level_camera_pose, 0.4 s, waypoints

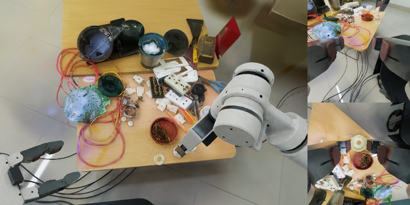R 217 750 204, 1 100 0, -76 0 -65, 56. L -191 749 135, 69 55 46, 56 0 -83, 102. Base. Camera 813, 11 90 43, 99 -12 0
R554688301501600500424500435056 L452687284569555546556500417102 B500500500

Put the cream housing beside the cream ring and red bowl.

R520688298501600500424501435055
